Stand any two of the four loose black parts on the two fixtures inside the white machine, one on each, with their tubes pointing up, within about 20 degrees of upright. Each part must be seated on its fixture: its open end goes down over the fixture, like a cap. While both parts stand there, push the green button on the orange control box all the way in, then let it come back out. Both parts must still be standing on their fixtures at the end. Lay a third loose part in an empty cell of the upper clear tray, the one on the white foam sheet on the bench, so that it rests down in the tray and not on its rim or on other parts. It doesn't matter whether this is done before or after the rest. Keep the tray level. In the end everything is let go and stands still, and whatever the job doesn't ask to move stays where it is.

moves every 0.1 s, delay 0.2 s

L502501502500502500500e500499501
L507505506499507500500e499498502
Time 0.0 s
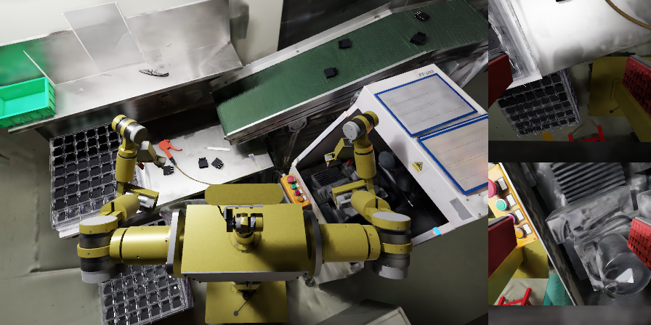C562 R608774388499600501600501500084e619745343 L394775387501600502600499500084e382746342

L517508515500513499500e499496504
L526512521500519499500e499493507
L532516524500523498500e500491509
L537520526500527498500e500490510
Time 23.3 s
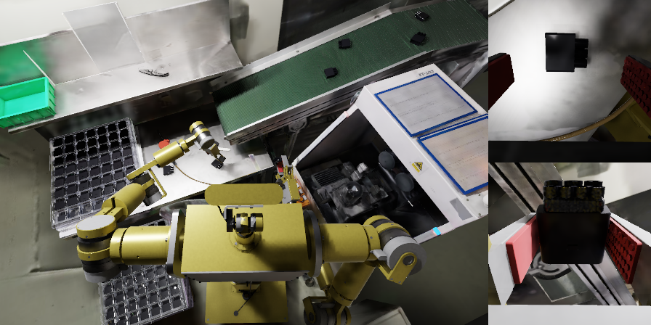C562 R540769395483493598531405499049e576755238 L461813421511598514579500438082e397732356

R464508497498492496490e504506506
R467510497497492495490e504506506
R471509498498493494490e504506507
R477508499499495493490e504506507
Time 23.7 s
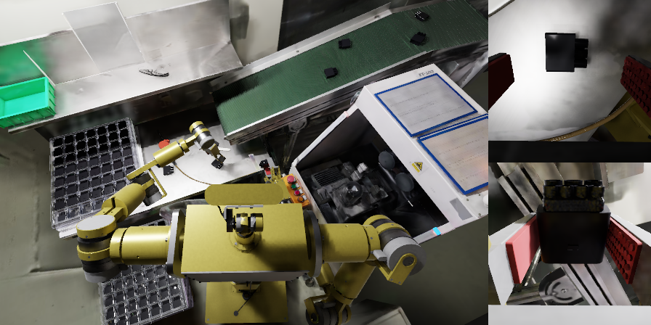C562 R524773393470499595526404507049e578757241 L461813421511598514579500438082e397732356

R481507500499496494490e504506507
R486504502500498494490e504506507
R491500504501499493490e503505507
R497498506501501495490e505506507
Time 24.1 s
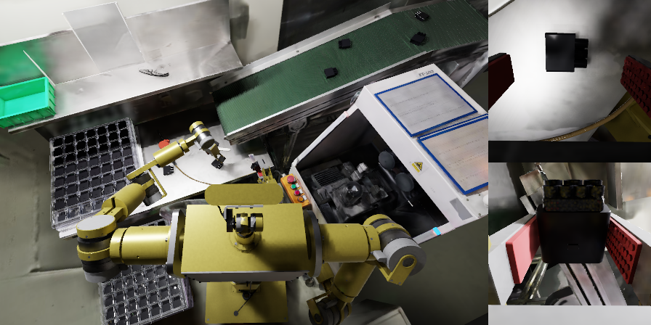C562 R515776393463504593515402510049e579759244 L461813421511598514579500438082e397732356

R500492507503502495490e505506507
R505488509503504497490e509508509
R511482512505505497490e512509510
R514476513506506498490e514510511
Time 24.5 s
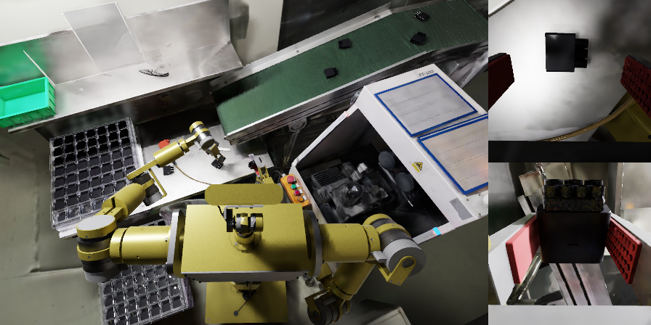C562 R513774395464504593506400507049e579760246 L461813421511598514579500438082e397732356

R512471510507506499490e517512511
R511467507508505499490e523515513
R512465506509505500490e530518516
R512462504510505501490e534520519
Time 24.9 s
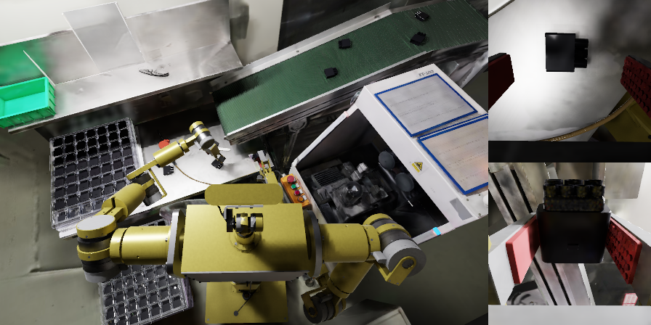C562 R518763400472496596503400497049e576760247 L461813421511598514579500438082e397732356

R510461501510504501490e537522520
R509460499510504502490e540523521
R508461498510503502490e541524522
R507464496509503502490e542524523
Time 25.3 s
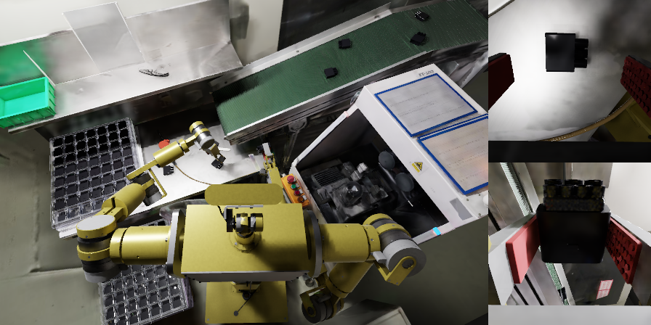C562 R523747401478481596504402482049e574760248 L461813421511598514579500438082e397732356

R506468495508502502490e543524523
R504473495507502502490e543524523
R503478495506501502490e543524523
R502484496504500501490e544524523
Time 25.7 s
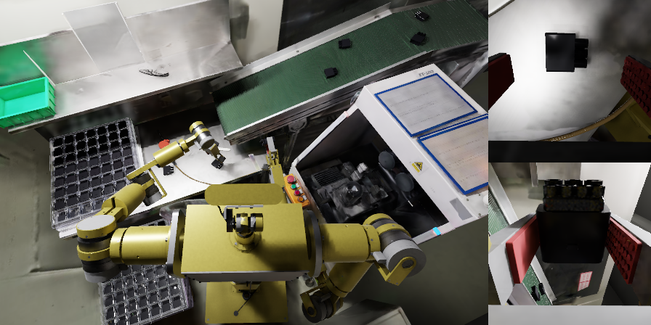C562 R526732399482468593506405469049e574760249 L461813421511598514579500438082e397732356

R501491497e544523522
R501497499e542522522
Re541522522
Re541522522
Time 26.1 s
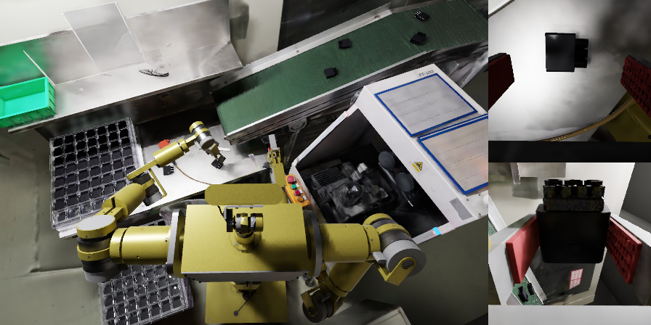C562 R527726398484463592508407464049e574761250 L461813421511598514579500438082e397732356

Re541522522
Re541522522
R497501501e499500501
R491506504499498498490e501503505
R484512508497495496490e506506509
R479518512495493494490e509509513
R476525515494491492490e512511518
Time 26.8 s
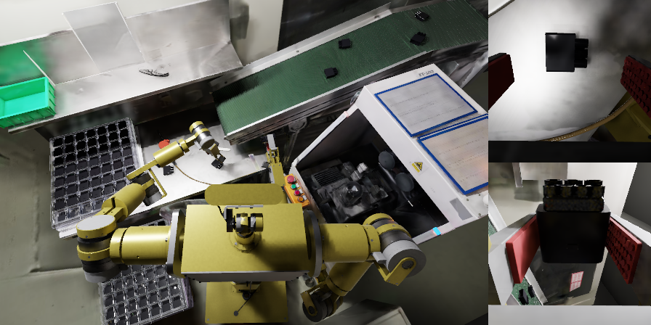C562 R524728399481465592507406465049e575762251 L461813421511598514579500438082e397732356

R477530518492491490490e514512522
R482536520491492488490e516512525
R487540522490493487490e517512528
R496543524489496486490e517511530
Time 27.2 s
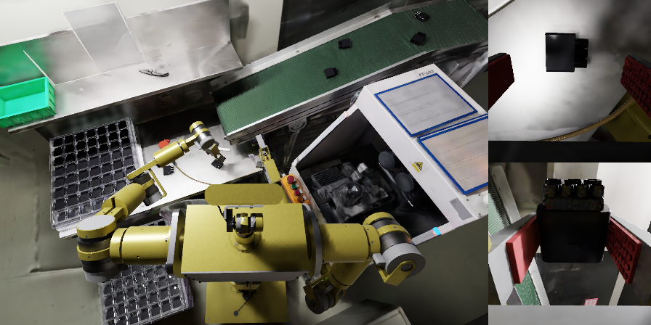C562 R514741406465479591498403477049e580766259 L461813421511598514579500438082e397732356

R505544525489498487490e517509530
R516540528490500485490e518508532
R524539528489502487490e518506532
R531533527490505489490e517504529
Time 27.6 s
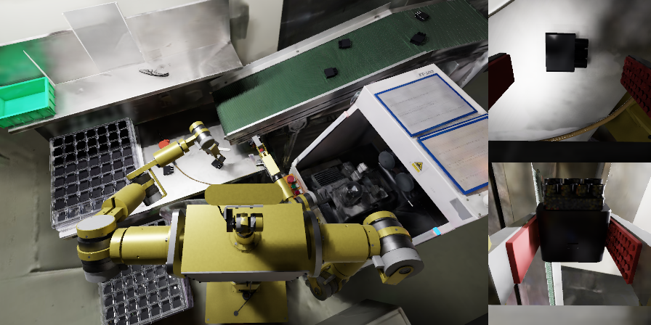C562 R514760416458503591479402494049e587770271 L461813421511598514579500438082e397732356

R535527525492506489490e515503527
R535521521493506490490e514501523
R532515517494506493490e511501519
R525509513496504495490e508500514
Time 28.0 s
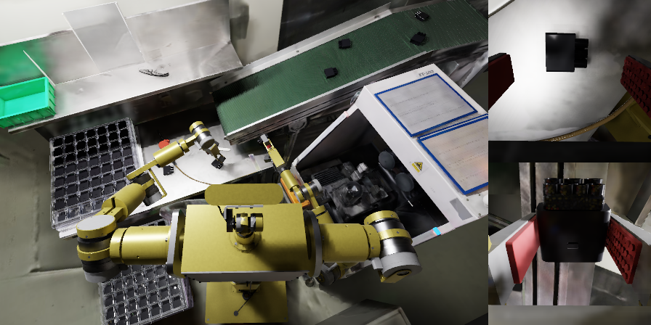C562 R527775427467524591463408510049e593772283 L461813421511598514579500438082e397732356

R515504508498503497490e505500508
R506501504e502500503
hold
hold
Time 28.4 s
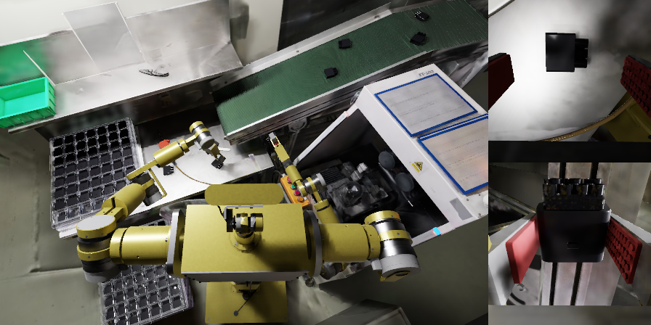C562 R536779432475530592458411518049e596772288 L461813421511598514579500438082e397732356

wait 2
R501501499e502500500
R502503499500501501490e501500499
R503506498499502501490e499500498
R505508497497504502490e498500497
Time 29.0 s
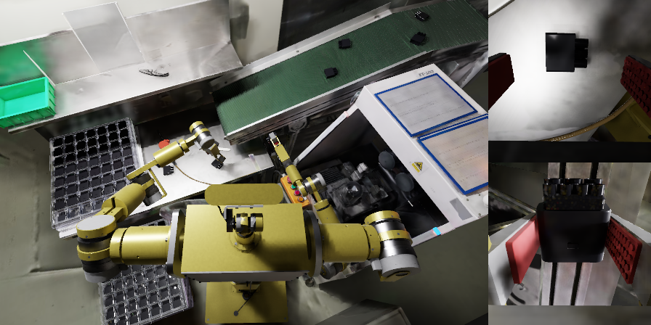C562 R537778432475530592458411518049e597772288 L461813421511598514579500438082e397732356

R507510496497506503490e497500496
R509511495497507503490e497500494
R511512494497508504490e496500493
R513511493498509505490e496500491
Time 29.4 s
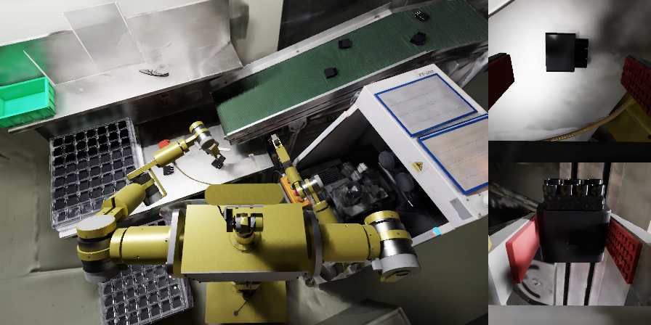C562 R540782430481533593463410524049e596772287 L461813421511598514579500438082e397732356

R515511492498510506490e495500491
R517509492498512506490e494500491
R520506492500513507490e494500491
R521501491501513508490e494499489
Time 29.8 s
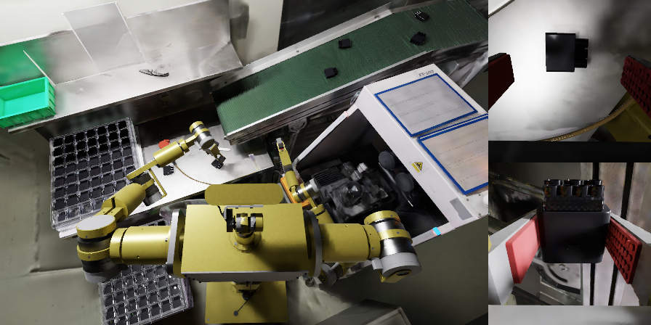C562 R546787428492535593475409532049e594772284 L461813421511598514579500438082e397732356

R523499490502514508490e494499489
R524495490504515509490e493499490
R524491488505515509490e494499489
R524487487507514509490e494499488
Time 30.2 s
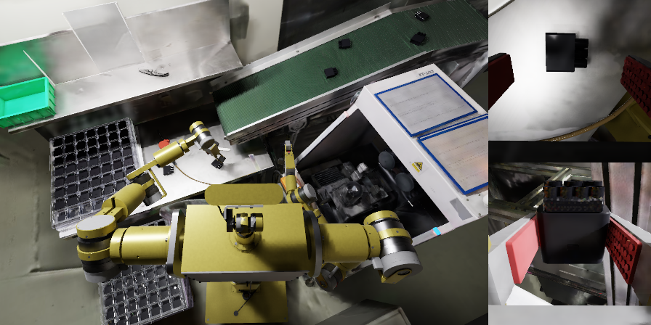C562 R556787424508532594494406532049e592772280 L461813421511598514579500438082e397732356

R524483487509514510490e494498488
R524481486510514510490e493498489
R523478485511513510490e493498490
R522476484512512511490e494498490
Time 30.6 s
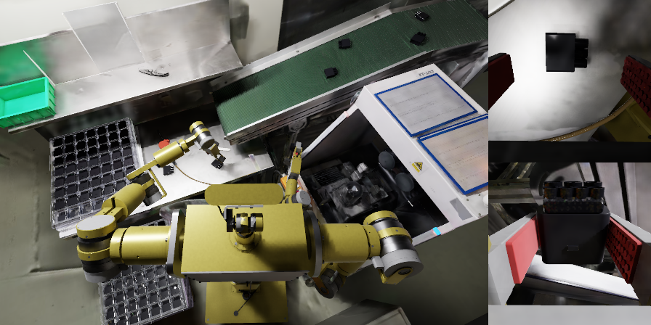C562 R567780419525523594515403520049e589771275 L461813421511598514579500438082e397732356

R520474484513511510490e494498491
R519473484513510509490e493498492
R517473484513509509490e493498492
R515474483512508509490e494498493
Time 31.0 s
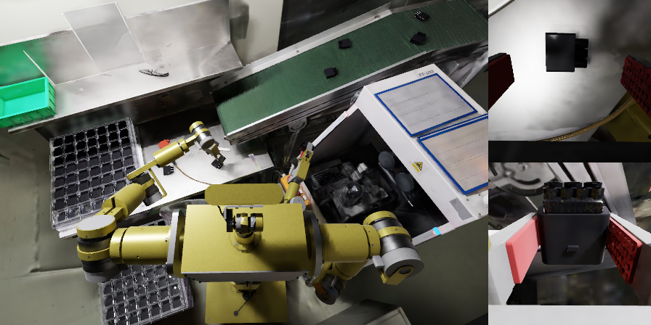C562 R577769412539510591532405497049e587771271 L461813421511598514579500438082e397732356

R513476484512507508490e495498494
R511478486511506507490e495498495
R508481488509504505490e496498495
R507484490508503504490e497499496
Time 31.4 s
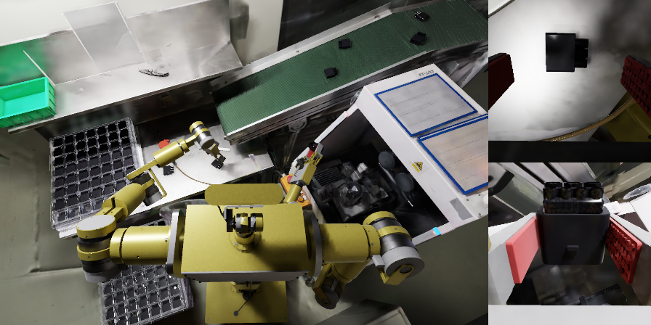C562 R584758405549499587542413475049e585770268 L461813421511598514579500438082e397732356

R505489492506503503490e498499498
R502494495503502502490e498500499
R500498499e500500499
hold
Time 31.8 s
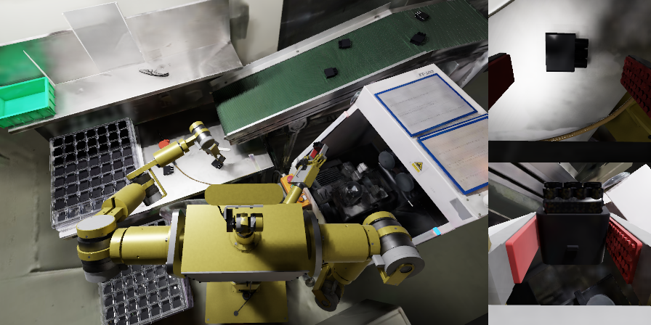C562 R586752401553493584546419464049e583769266 L461813421511598514579500438082e397732356

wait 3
R505501500501501501490e503501501
R516504500503504506490e506503508
R530506499506508512490e509505516
R543508498510512516490e513506523
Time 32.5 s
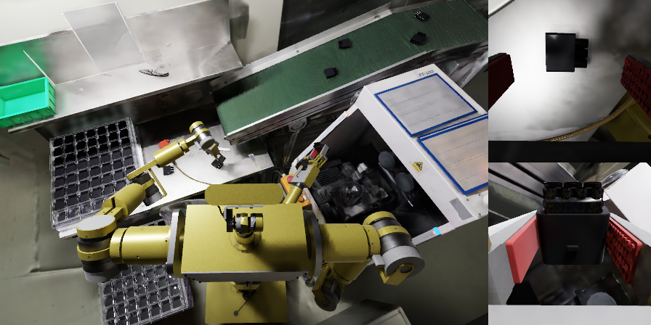C562 R588752401555493583548421462049e584770268 L461813421511598514579500438082e397732356

R553509495513515519490e516506529
R558508492516517521490e518505534
R559506489519519521490e519504537
R557505487520520519490e519501539
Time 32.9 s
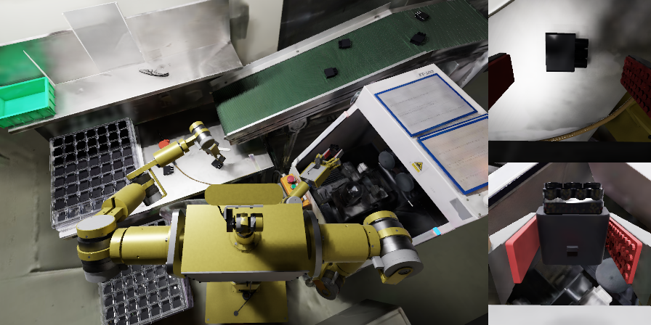C562 R608757398572498570557444440049e589772278 L461813421511598514579500438082e397732356

R553504484520520518490e518499537
R546503483519519515490e516498534
R536502484517517512490e514497529
R525500488513513508490e510497522
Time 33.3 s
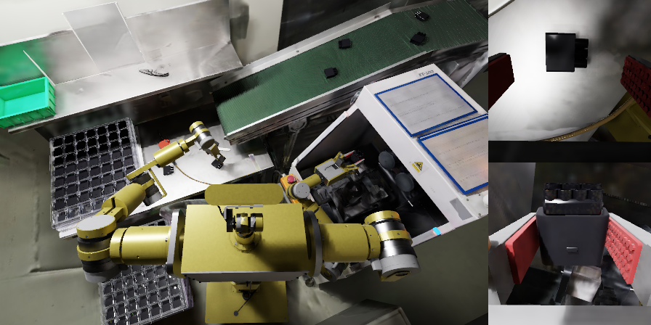C562 R631760391589505545546482413049e596772292 L461813421511598514579500438082e397731356

R515499493508507505490e506498513
R506499498503503502490e503499505
hold
hold
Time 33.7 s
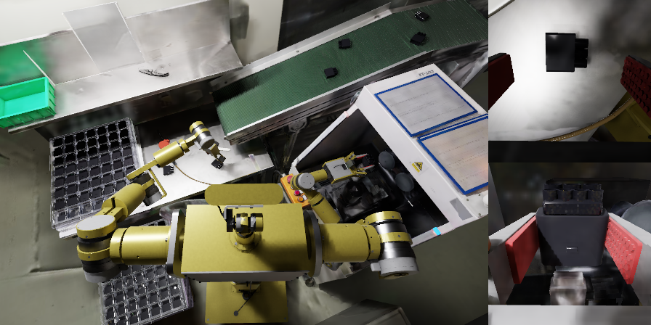C562 R640760387594509532532501405049e600771300 L461813421511598514579500438082e397731356

hold
hold
R499504500
R499508501
R499510501
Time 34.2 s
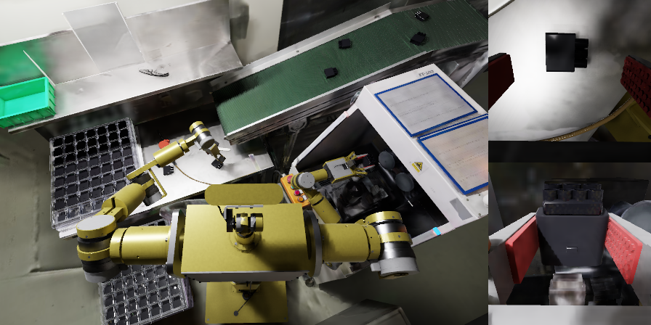C562 R641760387595508531531502405049e600771301 L461813421511598514579500438082e397731356

R499509501e508500502
R499509501e509499504
R500508502
R500506501
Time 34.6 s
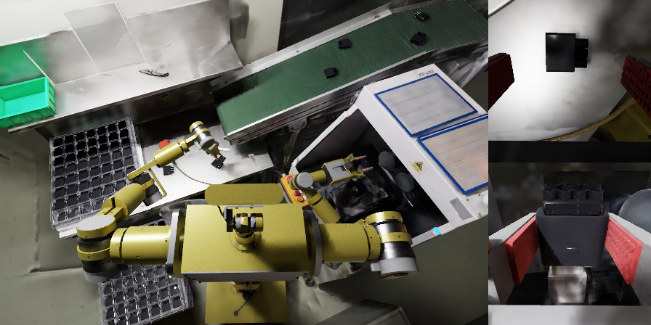C562 R640765387595509531531502405049e601771301 L461813421511598514579500438082e397731356

R501503501
R502503501
R503503501
R503503501e509499502
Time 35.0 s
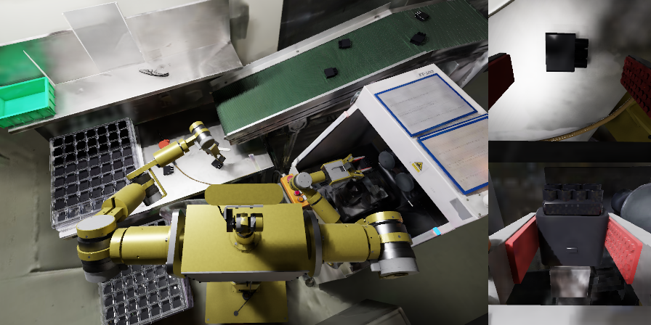C562 R640767388595509531531502405049e602771302 L461813421511598514579500438082e397731356

R503504501e509499502
R503503502
R502503501
R502503501
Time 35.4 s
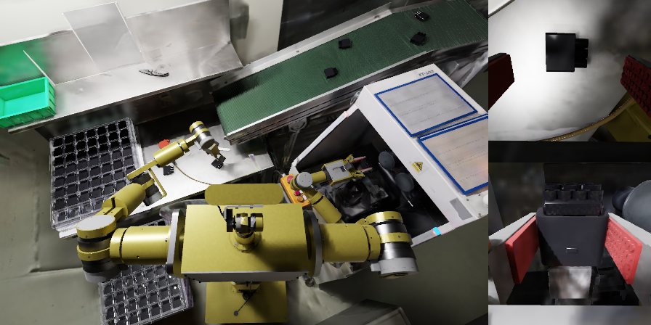C562 R641768388595509531531502405049e604771303 L461813421511598514579500438082e397731356

R501504500
R500504500
R499504500500499500490
R498505499499498502490
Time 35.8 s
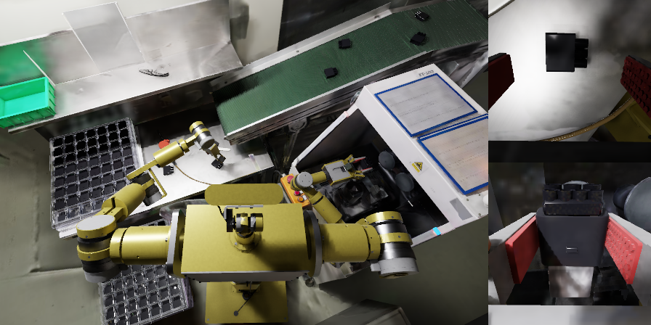C562 R642769388595508531531502405049e604771302 L461813421511598514579500438082e397731356

R498507499499497504490
R499507499
R499508499
R499507500
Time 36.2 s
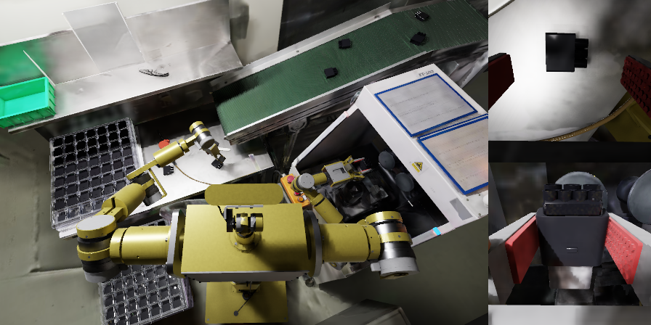C562 R642772388593512534534503406049e605771301 L461813421511598514579500438082e397731356

R500506500
R500505500
R500505500
R500503500
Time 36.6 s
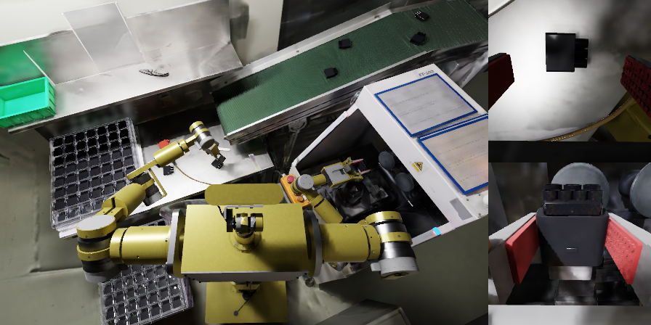C562 R641774388593512534534503406049e605771300 L461813421511598514579500438082e397731356

R500502500
R500502500
R500503500
R500503500
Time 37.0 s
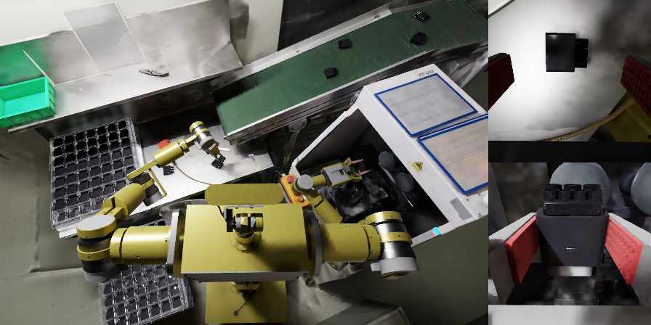C562 R641776388593512534534503406049e605771300 L461813421511598514579500438082e397731356

R499502500e503499504
R500502500e503499504
R500502500
R500503500
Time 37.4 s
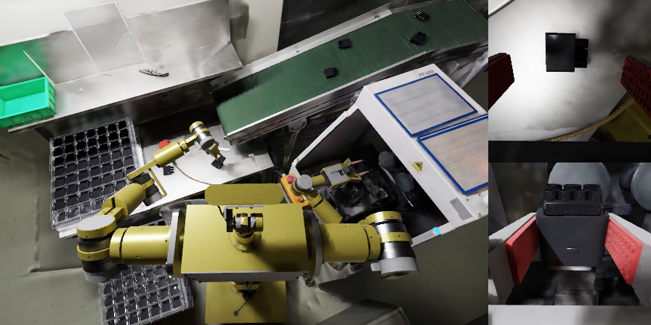C562 R641777388593512534534503406049e605771300 L461813421511598514579500438082e397731356

R499503500
hold
R500502499
R500502500
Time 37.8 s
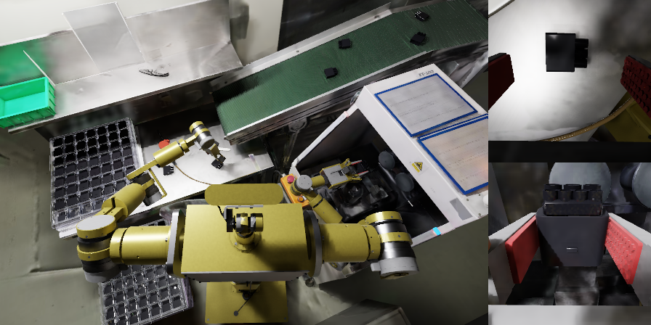C562 R641778388593512534534503406049e606771300 L461813421511598514579500438082e397731356

hold
R499502500499500501490
R500500500500500500490
R500500500
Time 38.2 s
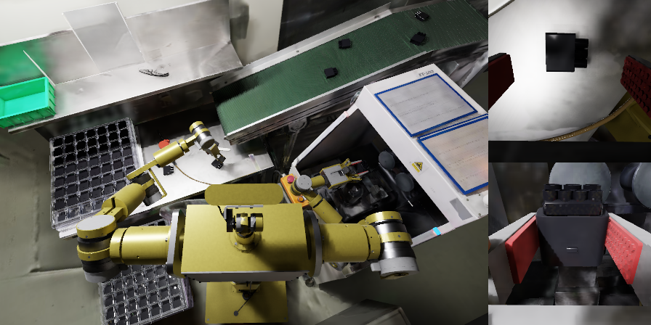C562 R641778388593512534534503406049e606771300 L461813421511598514579500438082e397731356

hold
hold
hold
R500500500500500501535
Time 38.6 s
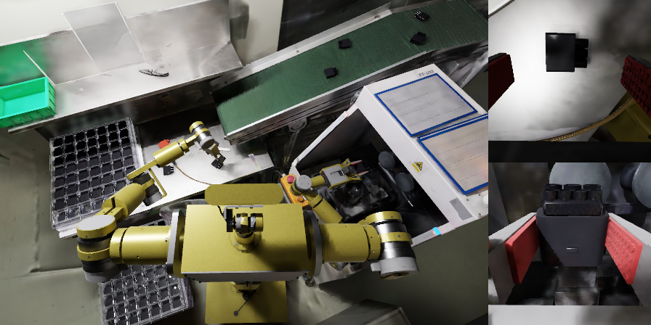C562 R641778388593511534534502406049e606771300 L461813421511598514579500438082e397731356

R500500500500500501535
R500500500499500500532
R500498500500500500514
R492485497
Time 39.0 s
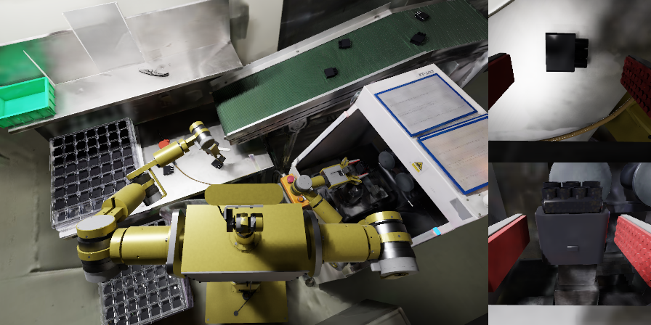C562 R641778388593512534534502406074e605771300 L461813421511598514579500438082e397731356

R483472494
R477469493
R476470493
R486484497
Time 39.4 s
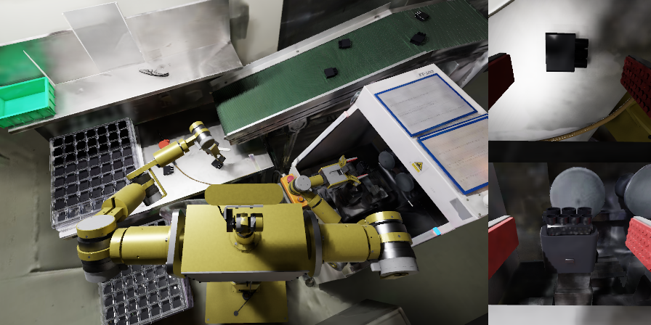C562 R636771386593512534534502406082e604771301 L461813421511598514579500438082e397731356

R496496500e501499506
Re503499504
hold
hold
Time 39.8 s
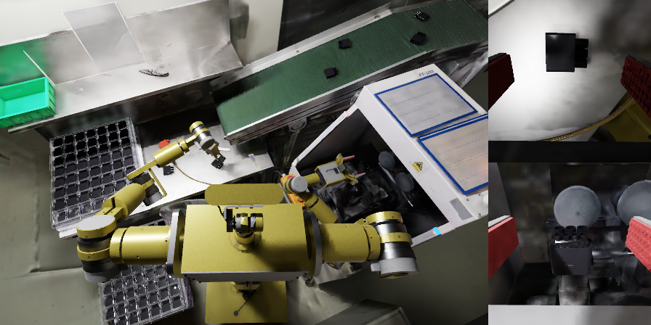C562 R631765385593513534534502406082e601771303 L461813421511598514579500438082e397732356

hold
L501513502e502504498
L504541505e510510494
L503561504500501500500e516514491
L500552500e513512492
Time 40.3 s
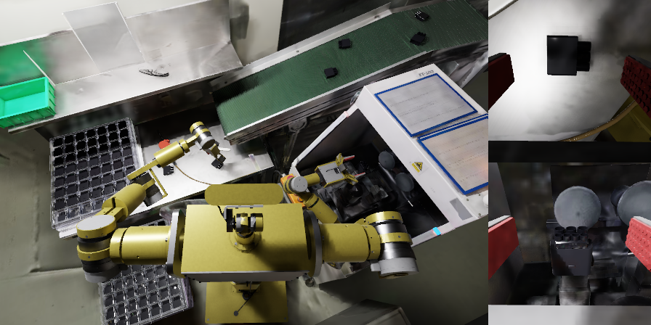C562 R631765385593513534534503406082e601771303 L462817422511598515579500438082e398732356

L499524497e505505496
L500504498
hold
hold
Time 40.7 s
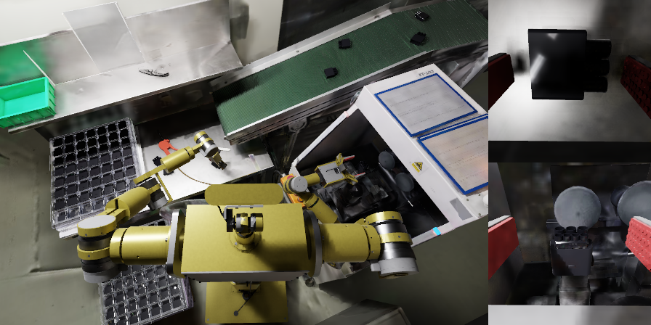C562 R631765385593513534534503406082e601771303 L462834423511598514578500438082e402736354

hold
hold
L501500500500501500460
L501501500500501500460
L500501500500501500460
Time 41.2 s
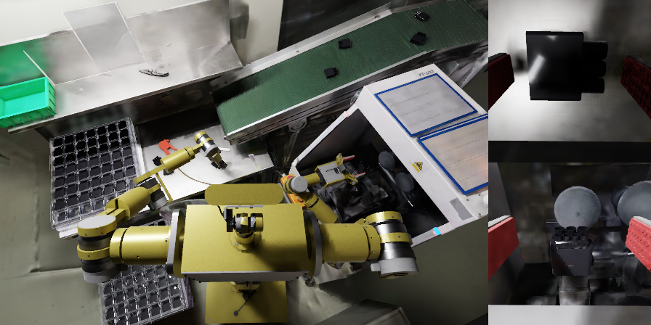C562 R631765385593513534534503406082e601771303 L462833423511598514578500437078e403736354

L500500500500501500460e503506495
L500500500500500500460e503506495
L502501499500500499460
L500500501500500500460
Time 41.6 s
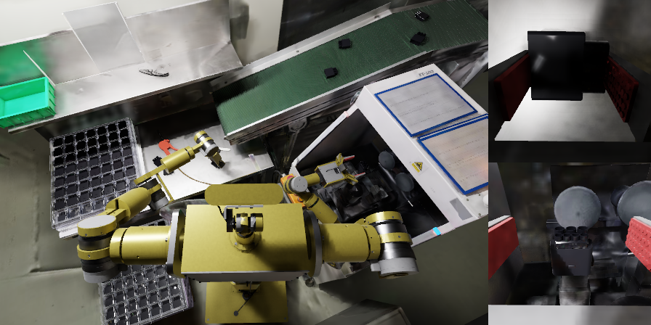C562 R631765385593513534534503406082e601771303 L462833423511598514577501437053e403736353

hold
L500496500
L499492500
L500479501
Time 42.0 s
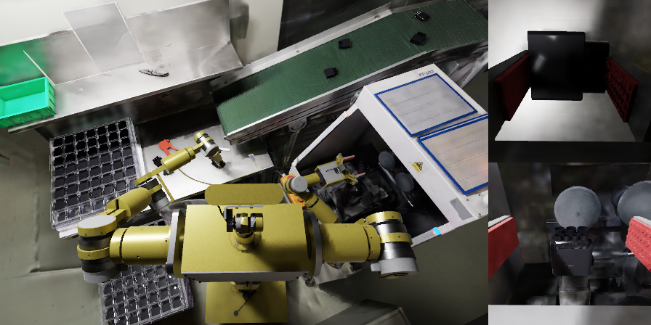C562 R631765385593513534534503406082e601771303 L462833423511598514578500437053e403737353

L500467501e498501499
L501462502e499501499
L501464502
L501465501
